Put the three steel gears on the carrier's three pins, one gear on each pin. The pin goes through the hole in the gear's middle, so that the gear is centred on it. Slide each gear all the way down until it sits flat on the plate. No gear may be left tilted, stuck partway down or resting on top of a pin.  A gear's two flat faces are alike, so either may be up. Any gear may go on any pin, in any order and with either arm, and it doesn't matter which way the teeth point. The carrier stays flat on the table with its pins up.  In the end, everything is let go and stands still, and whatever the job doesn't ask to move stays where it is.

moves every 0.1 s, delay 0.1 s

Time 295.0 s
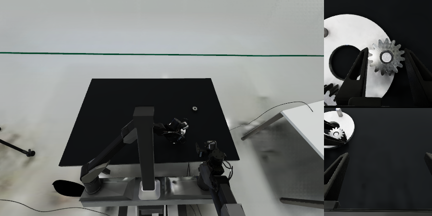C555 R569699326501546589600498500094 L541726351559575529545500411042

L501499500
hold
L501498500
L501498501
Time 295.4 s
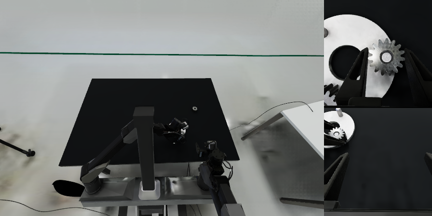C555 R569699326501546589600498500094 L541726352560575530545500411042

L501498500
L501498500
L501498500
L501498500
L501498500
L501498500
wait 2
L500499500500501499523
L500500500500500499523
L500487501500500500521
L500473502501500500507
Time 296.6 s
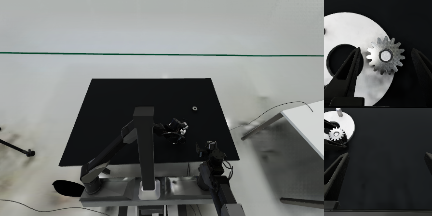C555 R569699326501546589600498500094 L541727351559575529544499410064

L489469505501497499506
L478468506501494497500
L474473507500494498500
L470479509500493498500
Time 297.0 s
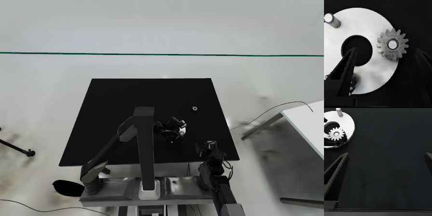C555 R569699326501546589600498500094 L535720352557576531547500412071

L466484510501492498500
L461489512500492499500
L475489509500495498500
L476488510501494498500
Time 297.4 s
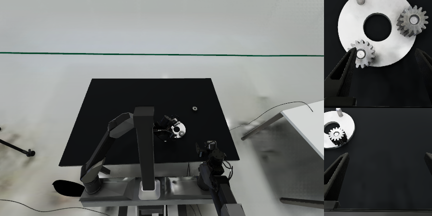C555 R569699326501546589600498500094 L523718354554576535554500416071

L470489509501493498500
L462491510500492499500
L475490510500494499500
L476489509501494499500
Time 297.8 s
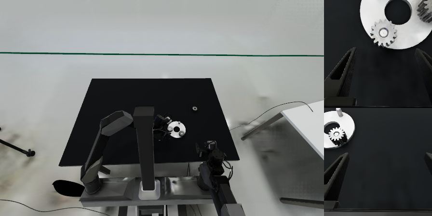C555 R569699326501546589600498500094 L512716356552576539561500420071

L470490509501493498500
L462491510500492499500
L475490509500494498500
L476489509501494498500
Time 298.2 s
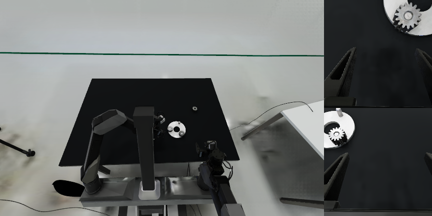C555 R569699326501546589600498500094 L500715358548576543566500425071

L470491509501493499500
L462492510500491499500
L476490509501494498500
L476490509501494499500
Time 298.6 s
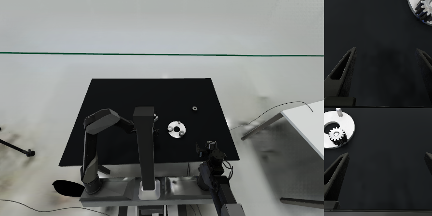C555 R569699326501546589600498500094 L489714360545576547572500431071

L470491509501493499500
L462492510501492499500
L460490512501491498500
L461489511501491498500
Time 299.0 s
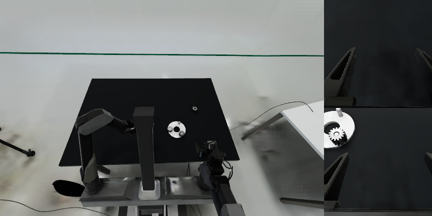C555 R569699326501546589600498500094 L478713362540576550577501437071

L461489511501491498500
L476491508501494498500
L475492508501494499500
L470492508501493499500
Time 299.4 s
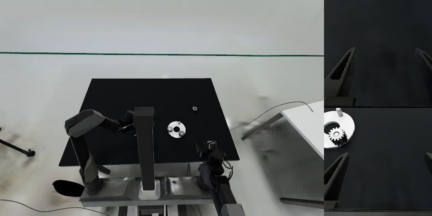C555 R569699326501546589600498500094 L465711365536576554583500444071

L462492510501491499500
L476492508501494498500
L478492507501495499500
L476493506500495499500
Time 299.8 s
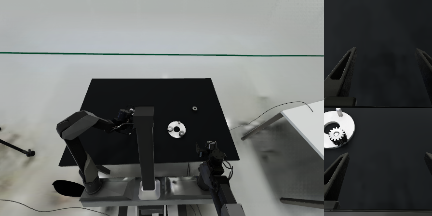C555 R569699326501546589600498500094 L454710367532576557587500450071

L475493507501494499500
L479494506501495499500
L483495504501496499500
L490495503501497500500
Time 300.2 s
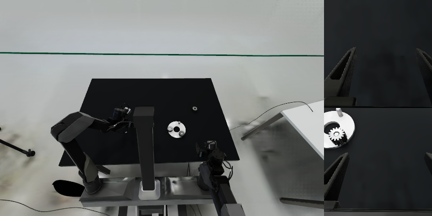C555 R569699326501546589600498500094 L446709369529576558590500456071

L492495502
L492496502501498499500
L491495503
L492496503501498499500
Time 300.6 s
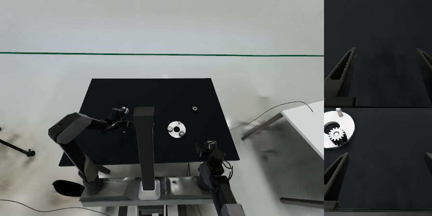C555 R569699326501546589600498500094 L443709369528576559591500458071

L492496503501498500500
L492496502500498500500
L495496502
L497496502
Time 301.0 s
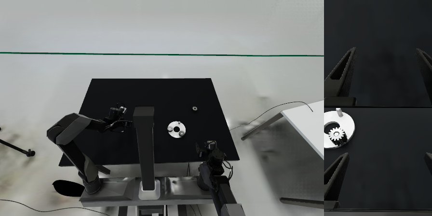C555 R569699326501546589600498500094 L440709370526576559592500460071

L499496501
L500496501
L500496501
L500496501
L501496501
L501496501
L501496501
L501496501
L501496501
L501496501
L501497501
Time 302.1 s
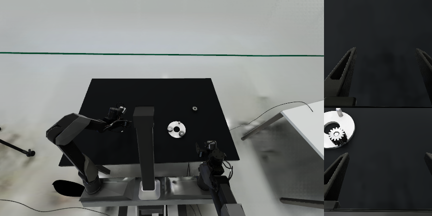C555 R569699326501546589600498500094 L439709370526576559592500460071

L500498501
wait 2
R500499501
R500496503
R500492506498500500500
R500488511
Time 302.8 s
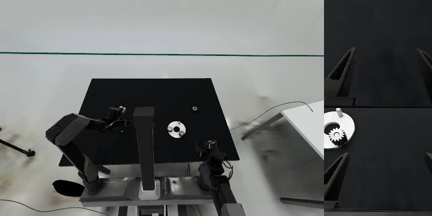C555 R569698327501546589600498500094 L439708370526576560592500460071

R500486515497500500500
R500485520495500500500
R500483525495500501500
R501484530494501501500
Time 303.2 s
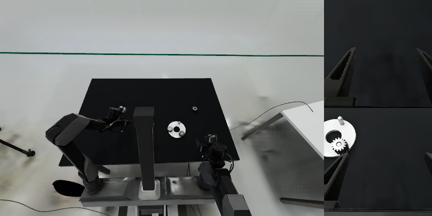C555 R568692333501549587600498500094 L439708370526576560592500460071

R501486535494501501500
R501489541493501500500
R502493545493500501500
R499498550492499502500
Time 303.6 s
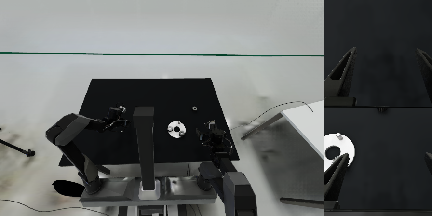C555 R568686347501555584600499499094 L439708370526576560592500460071

R507504553492503499500
R502510555492500501500
R503517556492500501500
R504523556492501501500
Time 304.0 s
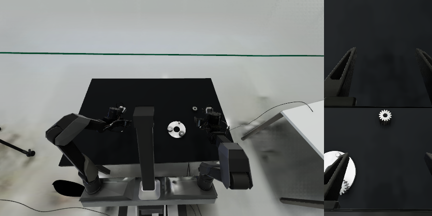C555 R568686367501561579600499499094 L439708370526576560592500460071

R505530554492501501500
R505535552492501501500
R506539549492501501500
R506542544493501501500
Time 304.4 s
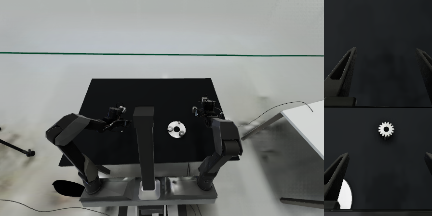C555 R569695387502568574600499498094 L439708370526576560592500460071

R506543539493501501500
R505543533494501501500
R505540529495501501500
R504536523495500501500
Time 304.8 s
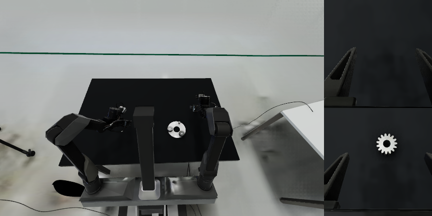C555 R571710402502573569600500497094 L439708370526576560592500460071

R504530518496500501500
R503523512
R502514507
R501507503
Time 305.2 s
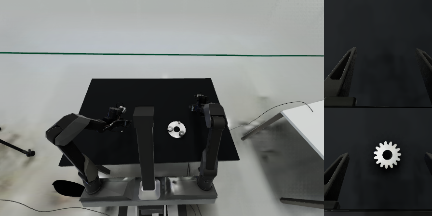C555 R571720408501576565600501497094 L439708370526576560592500460071

R501502502
hold
hold
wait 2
R501506502500501500484
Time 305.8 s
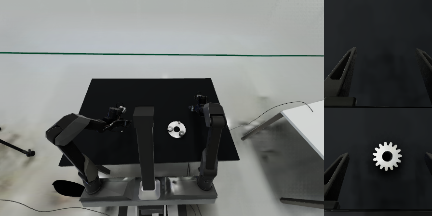C555 R572721409501576565600501497094 L439708370526576560592500460071

R501512503500501500484
R501516502499500500491
R500512500
R500510500499500500486
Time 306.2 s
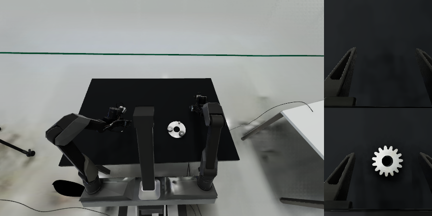C555 R572724410501575566600501497078 L439708370526576560592500460071

R501509501499501500486
R501510500499501500492
R500510500
R500509501
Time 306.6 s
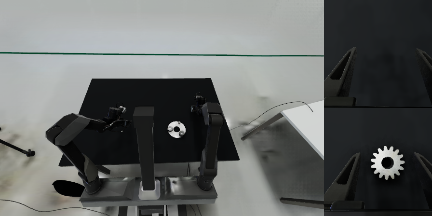C555 R572726411502575566600501497064 L439708370526576560592500460071

R500508500
R500506499
R500504499
R500503499500500500465
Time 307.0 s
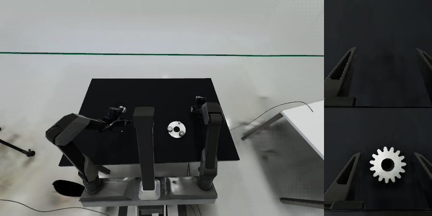C555 R572728411502575566600501497064 L439708370526576560592500460071

R500503499500500500465
R500502498499500500479
R500502498499500500488
R500502499499500500488
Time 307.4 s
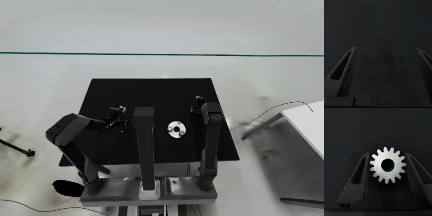C555 R572728412502575566600501497042 L439708370526576560592500460071

R500502499499500500488
R500502498
R500503498
R500502498
R500502498
R500503498
R500503498
R500502498
R500502498
R500502498
R500502498
R500502499
R500502499
hold
R500502499
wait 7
R500490499
R500478499
R496461497501499500490
R491446496503497500490
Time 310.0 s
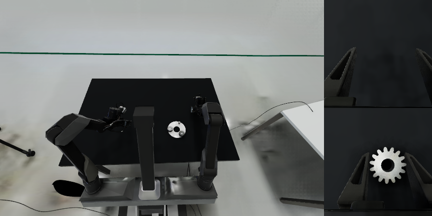C555 R572727407502580560600501496042 L439708370526576560592500460071

R481451493506494500490
R473466487507492500490
R470482481505492500490
R471489478503492500490
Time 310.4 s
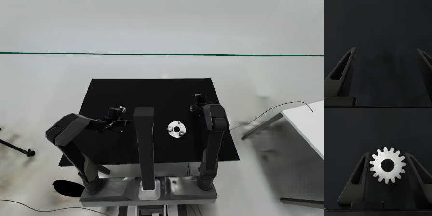C555 R565716403497578562600501503042 L439708370526576560592500460071

R470488480504491500490
R471486481505491500490
R470488480504492501490
R470489479504492501490
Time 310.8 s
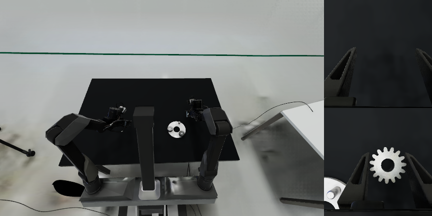C555 R555717392490579561599501515042 L439708370526576560592500460071

R470489480504491501490
R473490482504492501490
R476491486504494501490
R480492489504495501490
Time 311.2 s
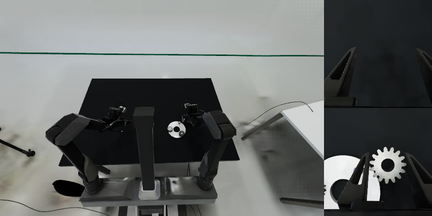C555 R545717383484579560597501525042 L439708370526576560592500460071

R484492492504495501490
R488492495504496501490
R493491499503498501490
R494492500503499501490
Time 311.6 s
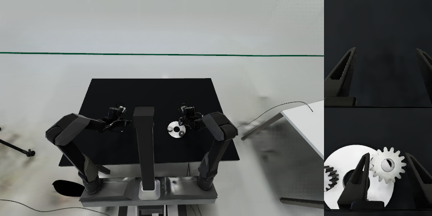C555 R539717378480579559595501531042 L439708370526576560592500460071

R494493501504499501490
R493494500504499501490
R493496499503499501490
R493496499503498501490
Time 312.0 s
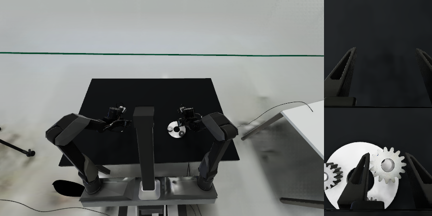C555 R538717376480578559595500532042 L439708370526576560592500460071

R493496500503498501490
R496495502503499501490
R498494504503500501490
R499492504503501501490
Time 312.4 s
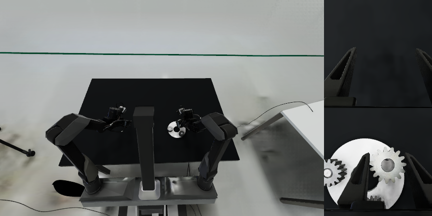C555 R536719375478578558594501534042 L439708370526576560592500460071

R499492504503501501490
R498492505503500502490
R499492505504500502490
R499492505504501501490
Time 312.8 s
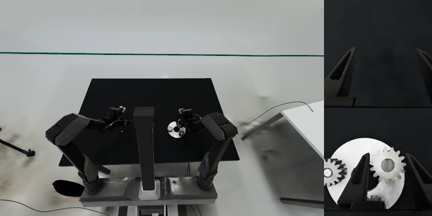C555 R536719375478578558594501534042 L439708370526576560592500460071

R499492504503501501490
R499492505503500501490
R499492505503500501490
R499492505503501502490
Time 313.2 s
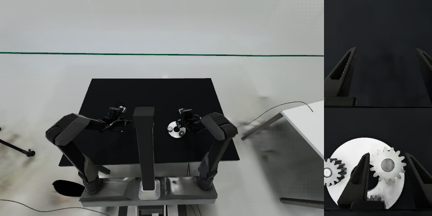C555 R536719375479578558594500534042 L439708370526576560592500460071

R499492505503501502490
R499492505503500501490
R499492505503500501490
R499492505503500501490
R499491506504501502490
R499491506504501502490
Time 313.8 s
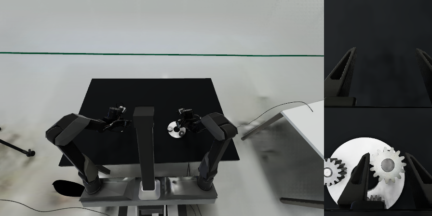C555 R536719375479579558594500534042 L439708370526576560592500460071

R499492505503500501490
R499493504503500501490
R499492505503500501490
R499492505503500502490
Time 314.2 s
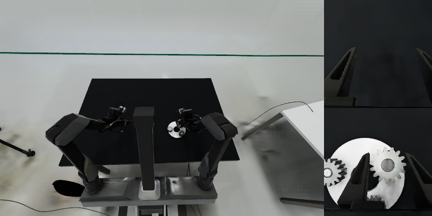C555 R536719375479578558594500534042 L439708370526576560592500460071

R499492505503501502490
R499492505504501501490
R499491505504501501490
R499492505503500501490
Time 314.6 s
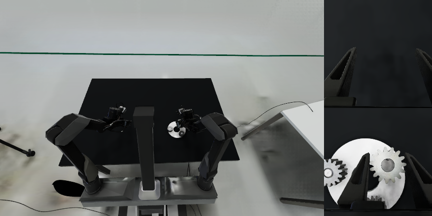C555 R536719375478578558594501534042 L439708370526576560592500460071

R499492505503500501490
R499492506503501501490
R499492505503501501490
R499494507503500501490
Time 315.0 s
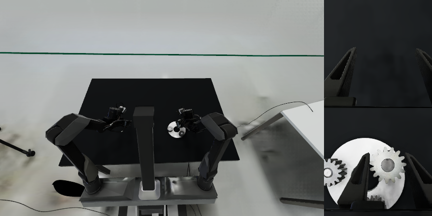C555 R536719375478578558594500534042 L439708370526576560592500460071

R499497509503500502490
R499496508504501502490
R500497508504501501490
R500498508503500501490
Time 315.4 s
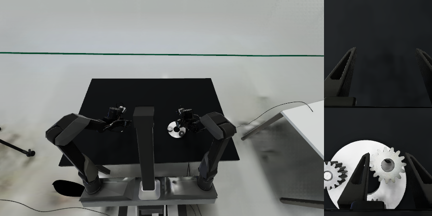C555 R535720376477578559594501535042 L439708370526576560592500460071

R500497508
R500498506
R500500504
R500502503
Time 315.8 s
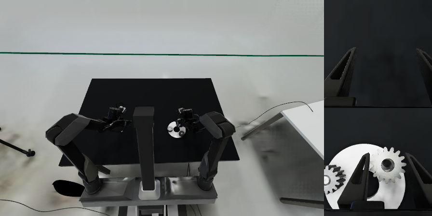C555 R535720378477577560594501534042 L439708370526576560592500460071

R500503502
hold
R499501502
R499501503
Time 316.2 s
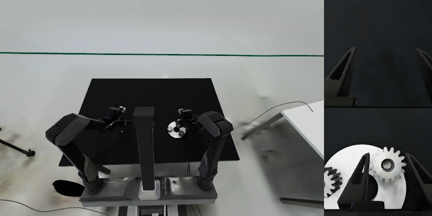C555 R535723378477577560594501534042 L439708370526576560592500460071

R499501503
R499501503
R499501504
R499500504
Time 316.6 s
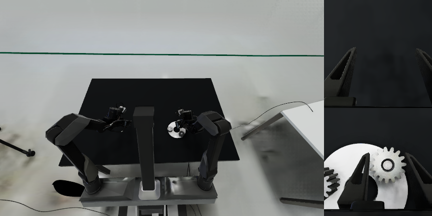C555 R535725377477577559594501534042 L439708370526576560592500460071

R499500504
R499501504
R499499504
R500499502
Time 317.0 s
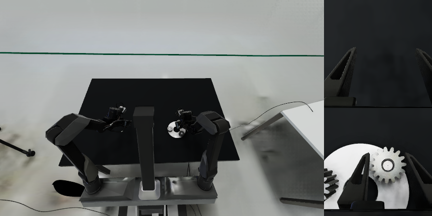C555 R535726378477576561594501534042 L439708370526576560592500460071

R500498502
R500498502
R500498502
R500498502
R500498502
R500498502
R500498502
hold
R500500500500500500523
R500500500500500500523
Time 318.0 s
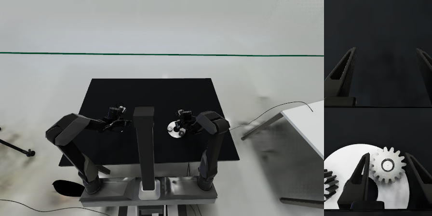C555 R535726378477576561594501534045 L439708370526576560592500460071

R500487500501501500521
R500474500501501500507
R504462488502500501506
R508456475503500501500
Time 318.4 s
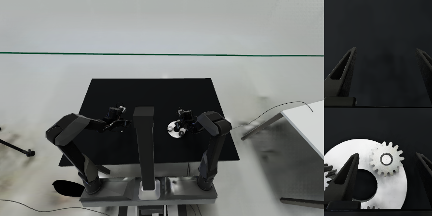C555 R536723376478578559594500534069 L439708370526576560592500460071

R508468477
R504481487503501502500
R502491492
R502494492
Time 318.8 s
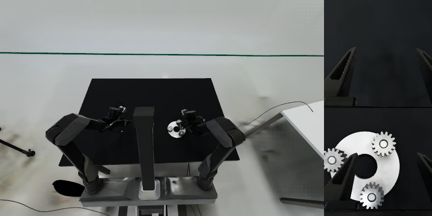C555 R538713370478576561594500534071 L439708370526576560592500460071

R502493493
R502493494
R502494495
R501496497
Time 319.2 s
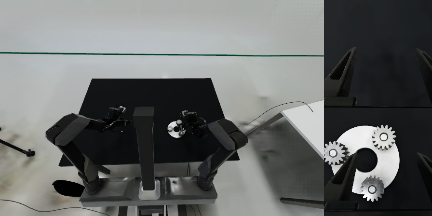C555 R539712367478576561594500534071 L439708370526576560592500460071

R500497499
R499498500
R499497500
R500497500
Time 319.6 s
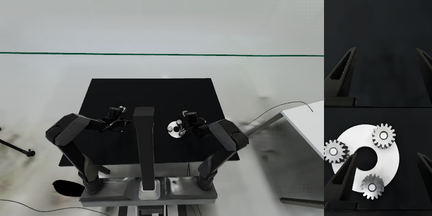C555 R540712367478576561594500534071 L439708370526576560592500460071

R500498500
R500498500
R500497500
R500498500
